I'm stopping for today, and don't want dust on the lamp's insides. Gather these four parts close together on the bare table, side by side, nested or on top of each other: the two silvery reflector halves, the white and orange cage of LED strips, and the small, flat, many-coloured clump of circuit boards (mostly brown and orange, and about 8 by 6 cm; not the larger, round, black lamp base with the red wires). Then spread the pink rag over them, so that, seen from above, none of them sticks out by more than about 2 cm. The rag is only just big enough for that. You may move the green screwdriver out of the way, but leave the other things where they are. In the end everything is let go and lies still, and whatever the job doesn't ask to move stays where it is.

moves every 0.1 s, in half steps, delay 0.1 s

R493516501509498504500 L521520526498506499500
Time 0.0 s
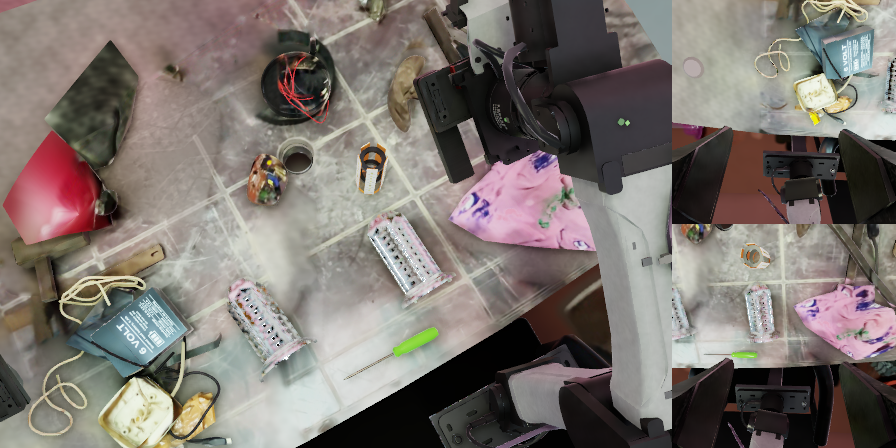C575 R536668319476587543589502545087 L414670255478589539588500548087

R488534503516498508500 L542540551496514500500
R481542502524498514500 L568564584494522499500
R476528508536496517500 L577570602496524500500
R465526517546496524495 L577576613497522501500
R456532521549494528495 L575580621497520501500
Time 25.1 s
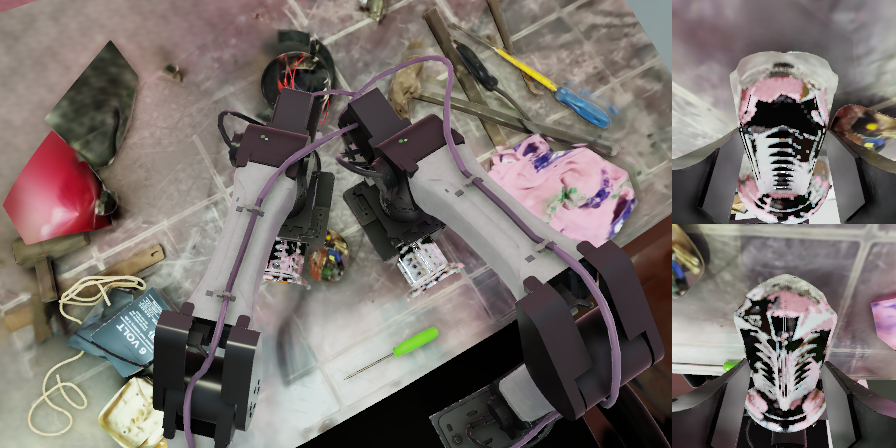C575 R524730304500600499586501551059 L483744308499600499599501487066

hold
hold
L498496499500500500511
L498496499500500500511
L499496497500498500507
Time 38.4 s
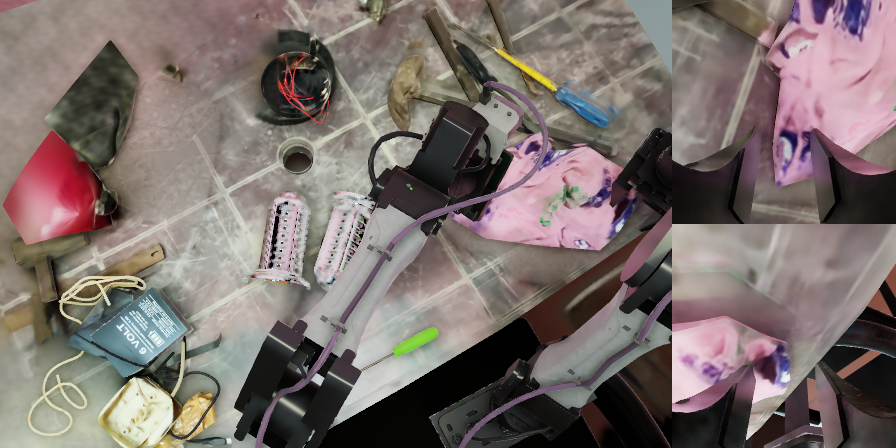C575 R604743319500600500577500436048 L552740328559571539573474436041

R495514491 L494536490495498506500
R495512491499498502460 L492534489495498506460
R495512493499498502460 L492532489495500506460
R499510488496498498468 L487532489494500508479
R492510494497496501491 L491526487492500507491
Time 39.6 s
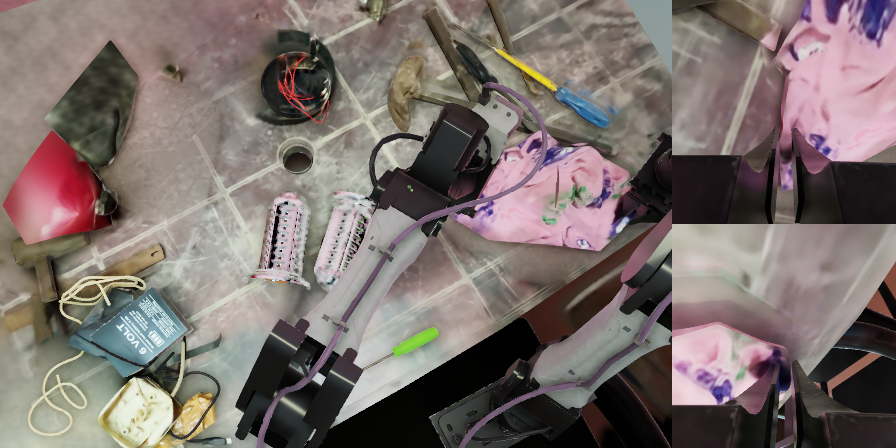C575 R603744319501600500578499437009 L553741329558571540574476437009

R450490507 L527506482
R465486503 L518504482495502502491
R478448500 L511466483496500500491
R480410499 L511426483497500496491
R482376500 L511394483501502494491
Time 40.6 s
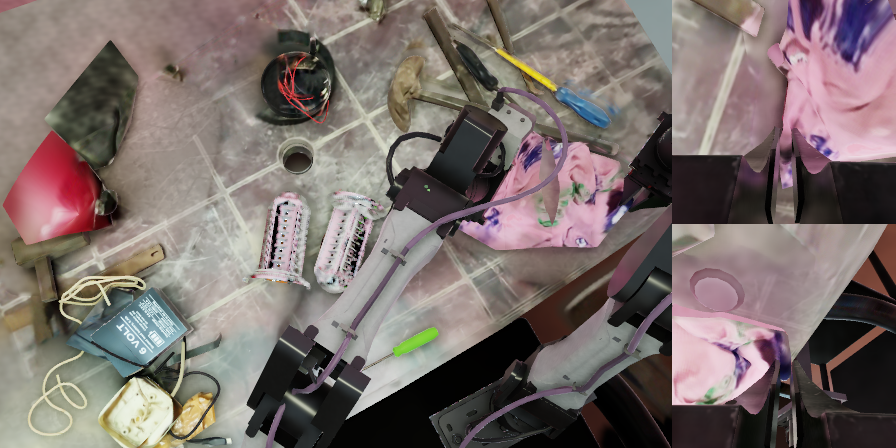C575 R599730318498600495578498437009 L554741325554576536575476438009

R492460512510502498492 L518368513518502482491
R491460514510502498492 L520368514519502480491
R493462514510502498492 L522372515520502481491
R496470513510502498492 L521380517520502481491
R497486507 L520398514517502484491
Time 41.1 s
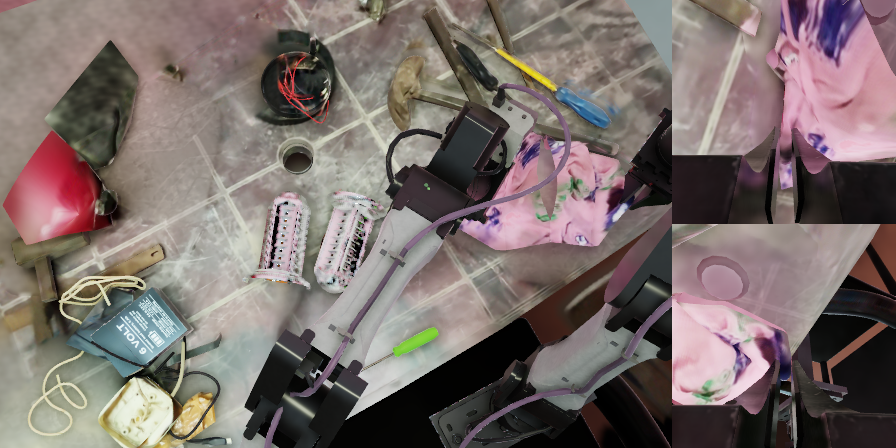C575 R598725319500600499578499437009 L554734325555575537575476438009

L516430512513502486491
R498504499 L512462508507502490491
R498504499 L507488503503502495491
R501504498 L506502505
R501504498 L505504504
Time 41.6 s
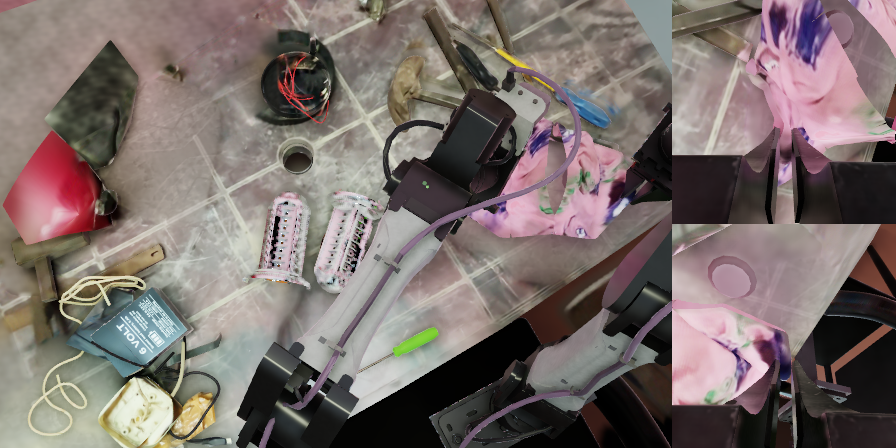C575 R597724320500600500577500436009 L556724325559570540573475436009

R501504498 L504504506
R501504498 L502506505
R501504498 L500506504
R501504498 L499508502
R501504498 L499508502
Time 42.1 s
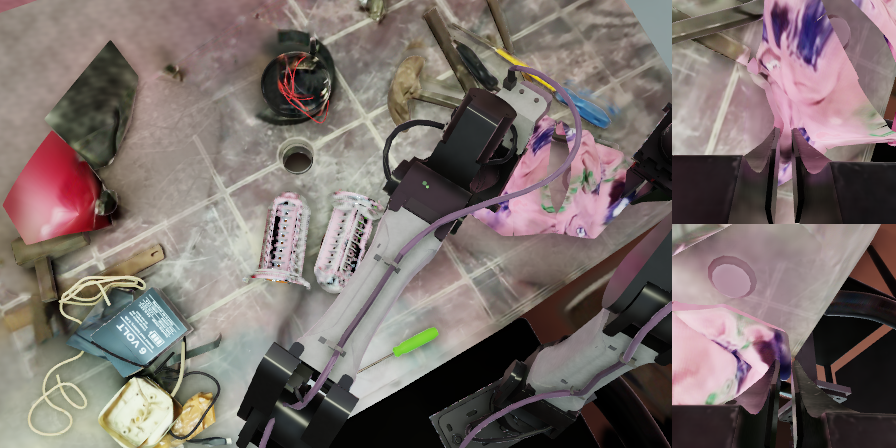C575 R597724320500600500577500436009 L556724326560569541572475436009

R501504498 L499508502
R501504498 L499508502
R501504498 L498510499
R501504498 L498514499
R501504498 L496516498
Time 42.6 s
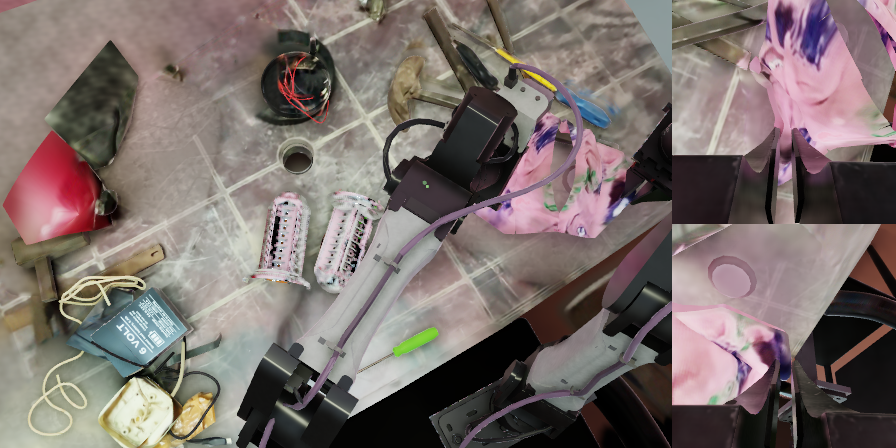C575 R597724320500600500577500436009 L557723326561568541572475435009

R501504498 L496516498
R474478494 L472488493496498505492
R447450490497498501492 L448458488493498505492
R409426481 L414432480489498508492
R384406473500500500492 L385400471488498510492
R370418466 L357392469494498508492
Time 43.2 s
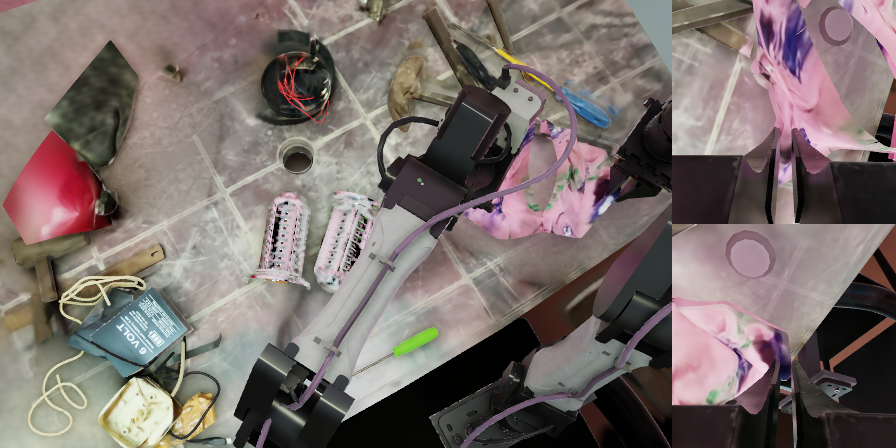C575 R587717320499600500580501440009 L550720325558572538574474438009

R360444459497506501492 L344406460
R354476452492508503492 L338444453498500504492
R354492452492510503492 L346472456
R356496457495514502492 L353484464
R359492461497516501492 L359480470507504499492
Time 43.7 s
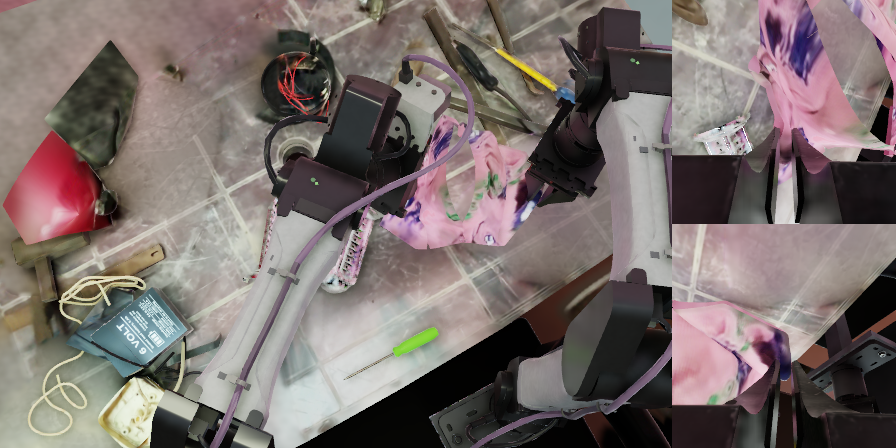C575 R553711313499600500584501446009 L516712317554576537577472443009

R360492463498516499492 L359472470510504498492
R362494464498516499492 L359466470512506499492
R364494463498518499492 L361466466512506499491
R368494465498518499492 L361474461511506501491
R388506475498518499492 L371490455506506501492
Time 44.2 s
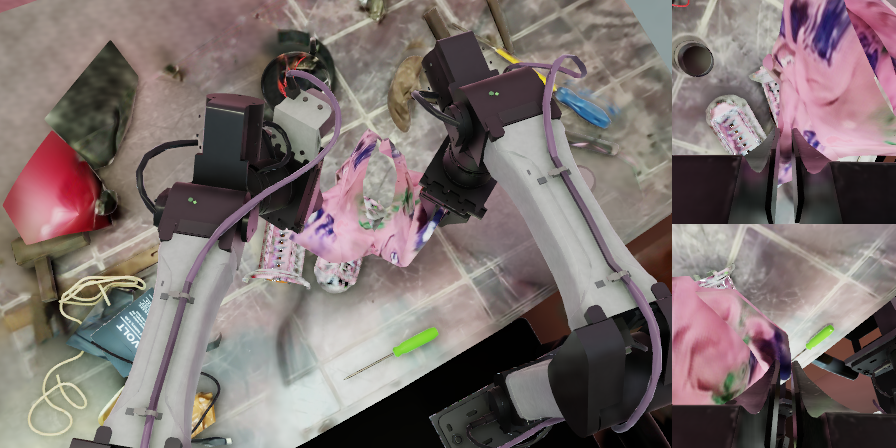C575 R526711307499600501585501448009 L490709315554573541579473444009

R406520488498518499492 L381500451502508501491
R444544502499518497492 L424526454498510499491
R468562511503516499492 L457546459498510499491
R487576514503512499492 L486562464498510499491
R493584514503510499492 L498562477503508499491
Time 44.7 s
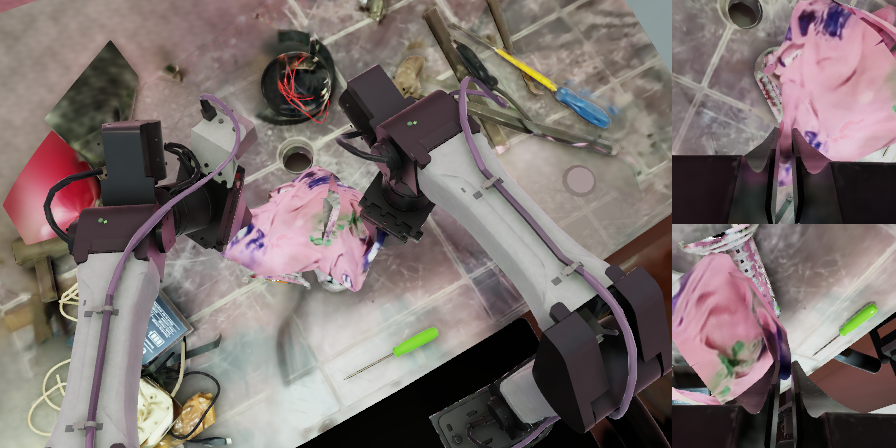C575 R515718302500600497583498444009 L473717309554574540578472444009

R497576521505506503492 L491550491506506501491
R503568521507506503492 L483546498506504501491
R512558521507504503492 L474542499504504500491
R519552520508504502492 L469552496
R515540519506502501492 L470550492
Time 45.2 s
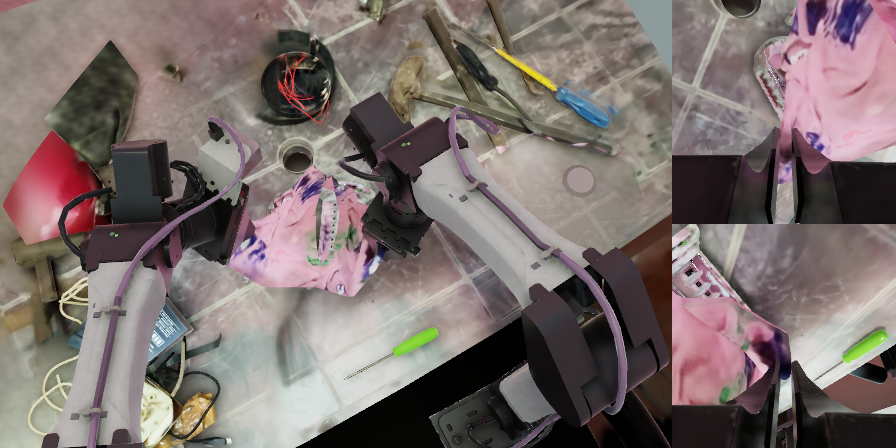C575 R517731302500600497581499441009 L471724310555572542577475442009

R510528516 L479546488
R503514517 L490534484
R504512515 L494528484
R506510512 L493526483494502499491
R506510510 L494528481494502499491
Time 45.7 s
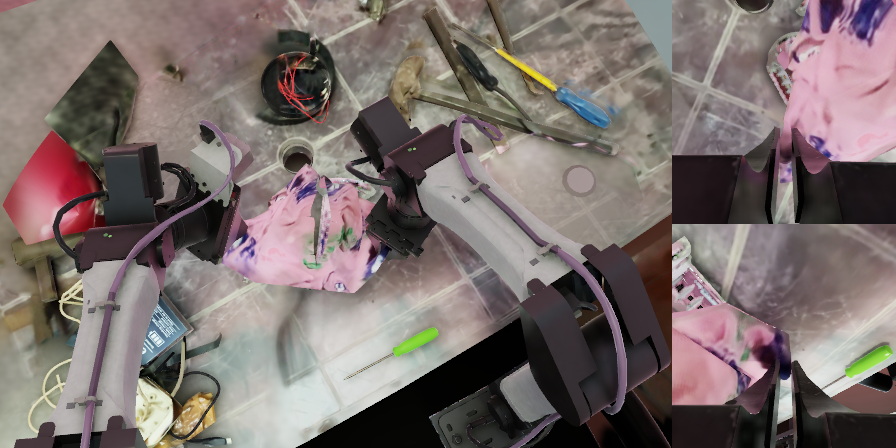C575 R517733303499600500581501442009 L470726311555572543577476441009

R509510509 L494528479492502498491
R508510506 L494526479491502500491
R507508503 L493522483491502500491
R504504502 L494516486494500499491
L495512487
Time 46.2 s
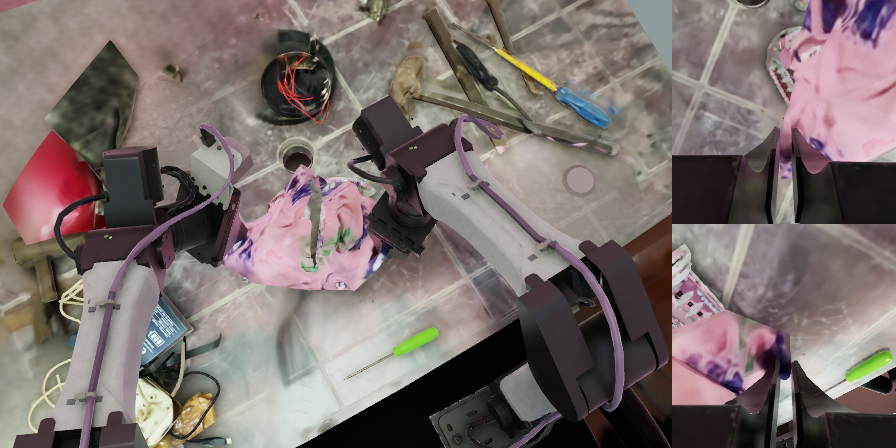C575 R518734304499600500581501442009 L470729309556572541577475441009

L499508488
L501502494
L500500496
L500500496
hold
R502490505 L501496498
R502480510500496500492 L501494498499496502492
R503478521500492500492 L500492500499490502492
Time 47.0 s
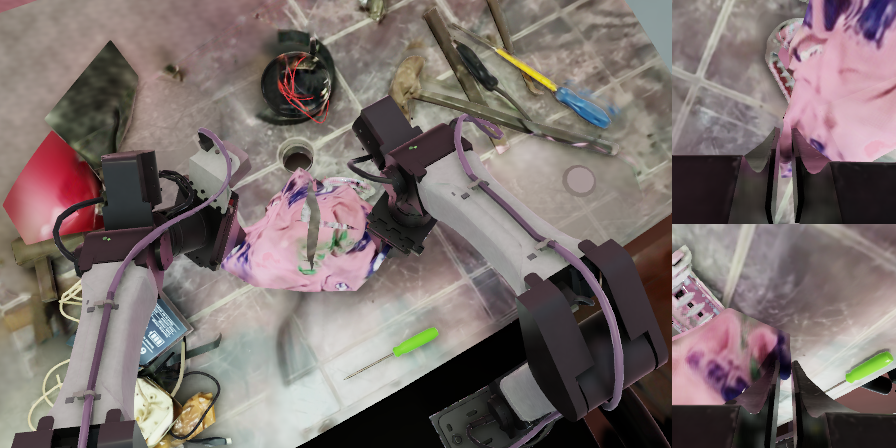C575 R518734304499600499582501443009 L470729309556572541577474442009

R502476532500486500492 L499492502499484502492
R502482537500484500492 L497490505501480503492
R501488538500482500492 L495486511505478504492
R504494533500486500492 L495480515506480505492
R502498532502490501492 L494476517508482506492
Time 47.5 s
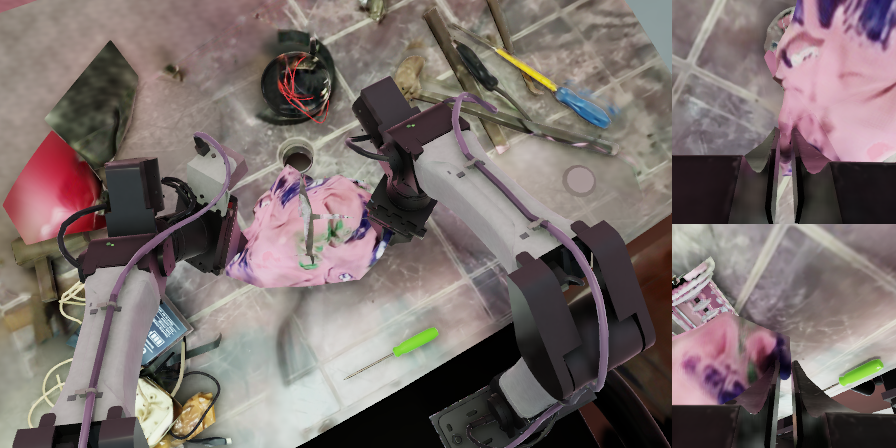C575 R518733309499600497587499452009 L470732307554573542581469450009

R501500525504494500492 L497474516510488507492
R497502521506498501492 L496474513512492508492
R495498520508500502492 L496474513512494508492
R495496520508500502492 L496472513512494508492
R495496520508500502492 L496472513512496508492
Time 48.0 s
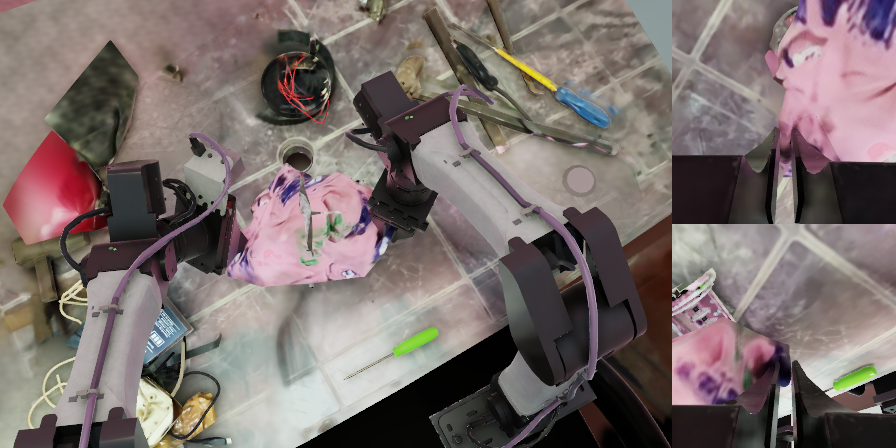C575 R519735310500600496589498454009 L469733308553573543582469453009

R495496520506500501492 L496472513512496508492
R495496520506502501492 L496472513512496508492
R496496518506502501492 L497474514510496507492
R496494518508502502492 L499480511507498503492
R497492516506502501492 L500488509
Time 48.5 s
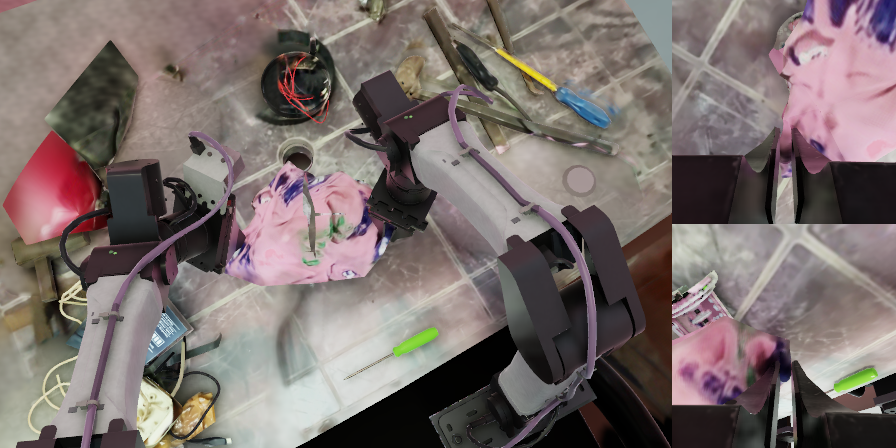C575 R518735311499600497589499454009 L469730309549573547584473453009

R498492513 L501494507
R500494509 L500496504
R503498504 L501496503
L501496503
hold
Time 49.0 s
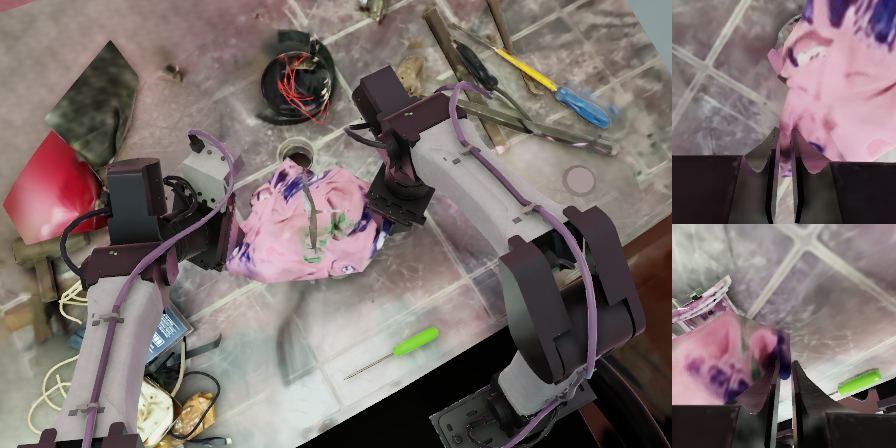C575 R518734312499600499589500454009 L469730309549573548584474453009

hold
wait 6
L502502496
L502502496
R502500496499500502514 L498502499500500500514
R504500495499500502508 L496502500500500500508
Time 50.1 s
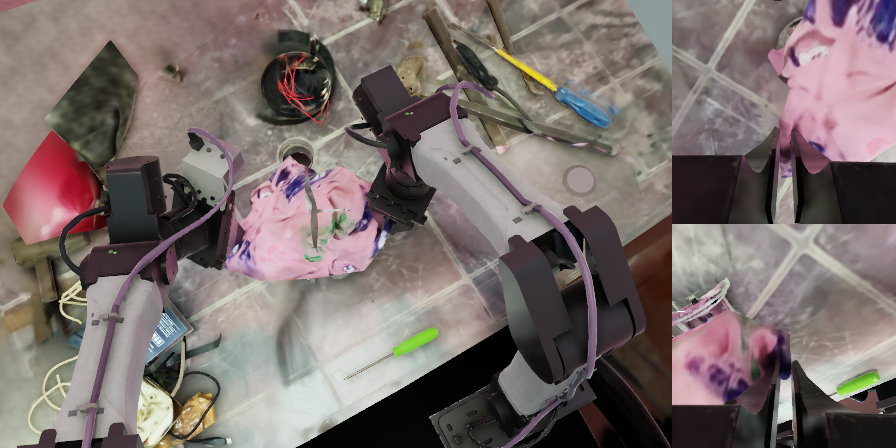C575 R519734313500600500588500453014 L469729310549573548584474453014

R508500493499500502515 L492502503500500500515
R508498484497498501507 L488500507500500500507
R509494478496496503510 L485496513501500498510
R513490473496496503505 L484494515501500498505
R519458469496494503500 L475464515
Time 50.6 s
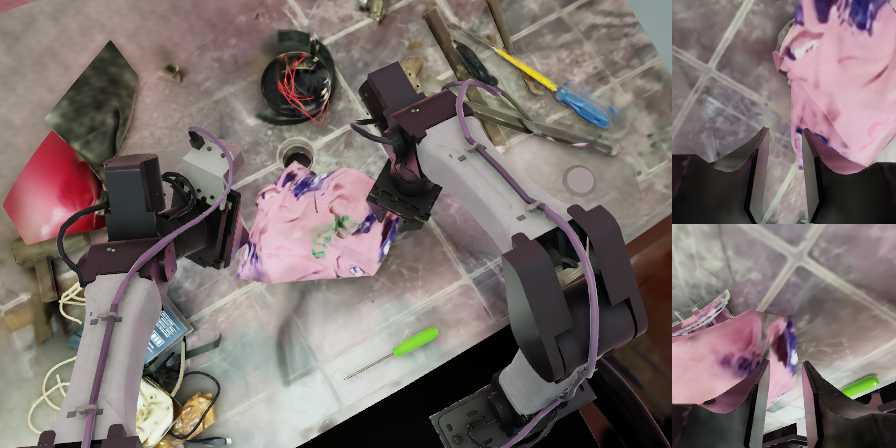C575 R520734314500600501587500451029 L468727310549573548584475452029

R521428466496494503500 L470434516
R527402476507492495507 L459422520490486511507
R531388486519490485507 L451430514481472522507
R537390498532490475513 L440456504467458535512
R540400504540492468509 L429478499457446543508
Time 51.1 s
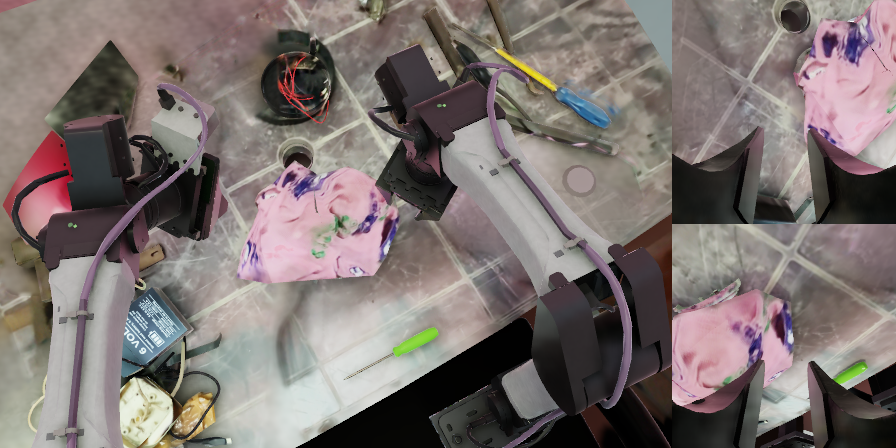C575 R525718318503599516586505449039 L461707317539575553589483458039

R536418504536492466511 L432500498455444543510
R532430507535494468506 L434518490453446542506
R524454501520496476500 L447536481461458530500
R516474490510496485500 L461542479471470519500
R510486485503496490500 L474544481479480512500
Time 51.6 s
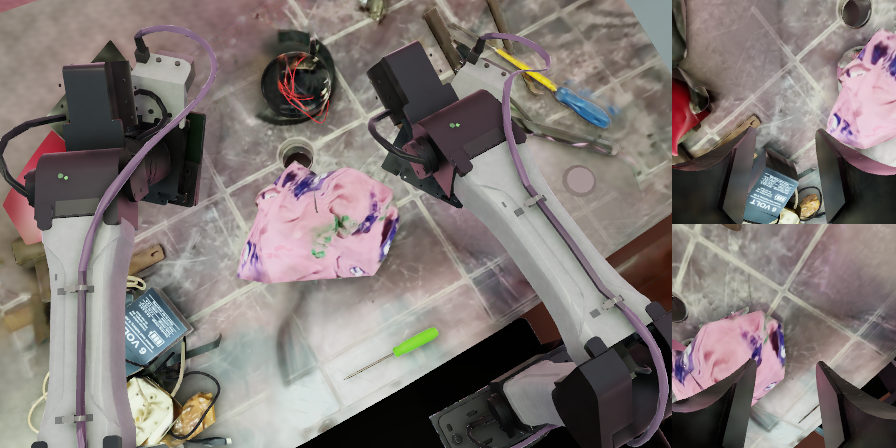C575 R530706322518591537587502451049 L452701318510589545598497482049

R503490479498494495500 L481538493485486508500
R500490478497494496500 L487536500490488506500
R498492477496492498500 L488534506491490505500
R498492481498494499500 L492528507494492504500
R499494488 L495520506496496503500
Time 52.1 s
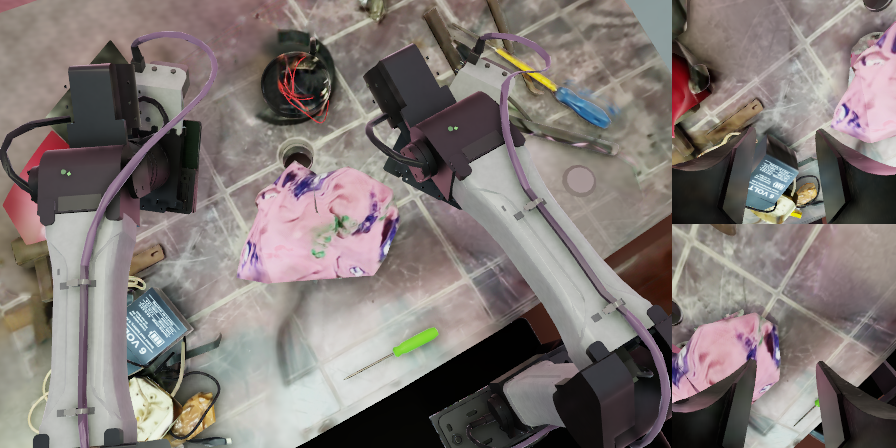C575 R530705320519591537588501452049 L451705317507591540599499487049

R501498494 L498506504
R500502496 L500494504
L501494503
L501494503
L501494503
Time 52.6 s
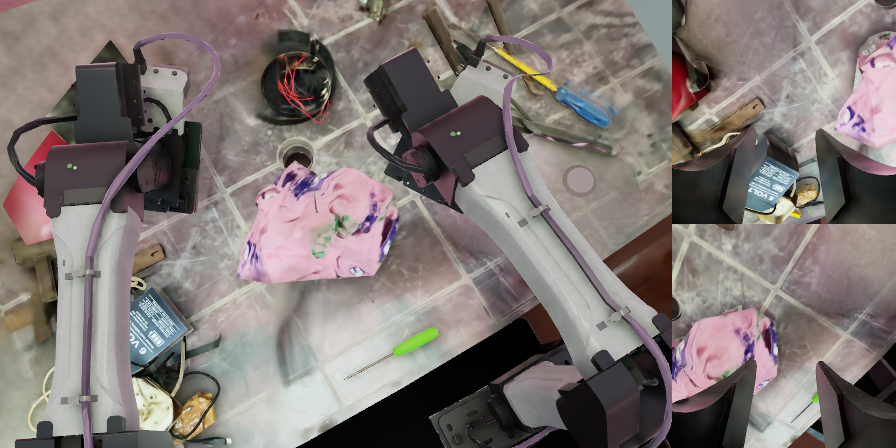C575 R530705319519591537588501453049 L451706317505592539599499488049

L501494503
L501494503
L501494503
L501496503
L501496503
L499496502
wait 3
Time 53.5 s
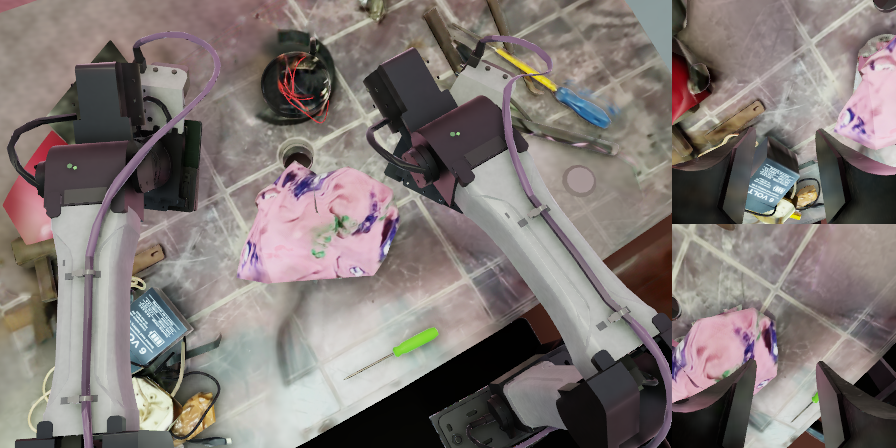C575 R530705319519591537588500453049 L451706317505592540599500488049

hold
hold
hold
hold
hold
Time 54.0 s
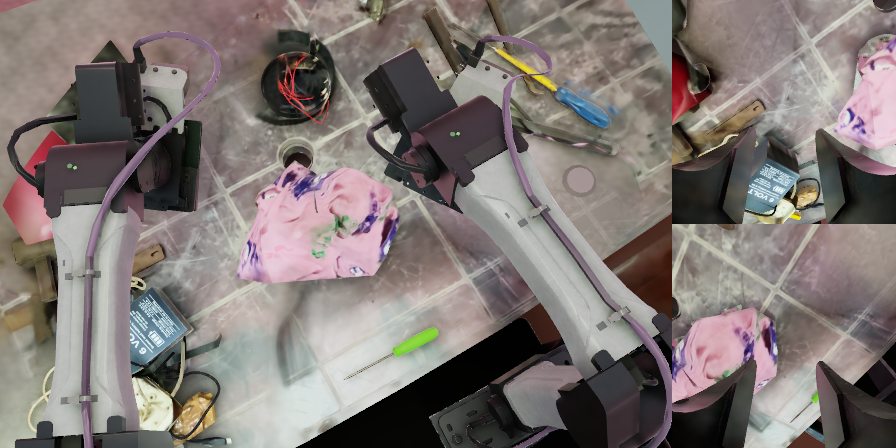C575 R530705319519591537588500453049 L451706317505592540599500488049

hold
hold
hold
hold
hold
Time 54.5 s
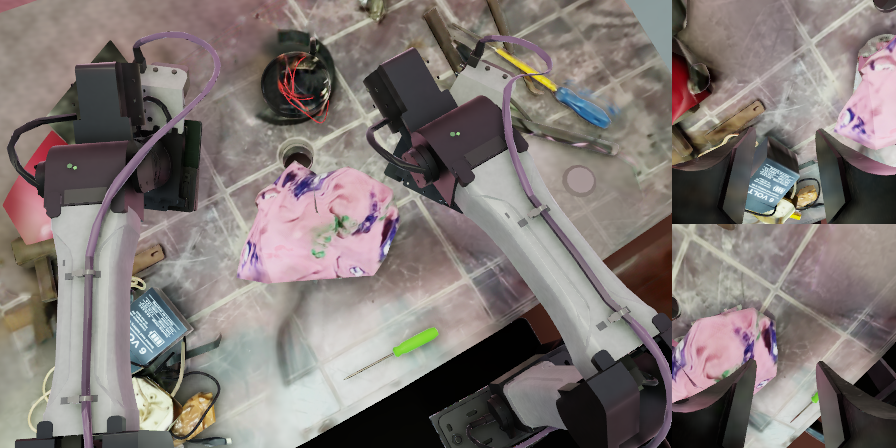C575 R530705319519591537588500453049 L451706317505592540599500488049

done
